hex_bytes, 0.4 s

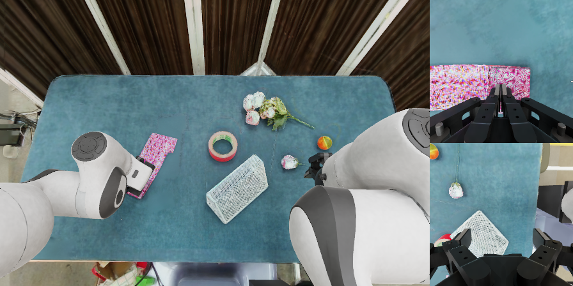R 213 548 81, -2 100 -3, 0 -3 -100, 85. L -252 796 172, 0 100 1, -42 0 -91, 1. Camera 851, 0 94 35, 100 0 0

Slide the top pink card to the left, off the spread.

80080080080080080000384A7EB866800800800FFF
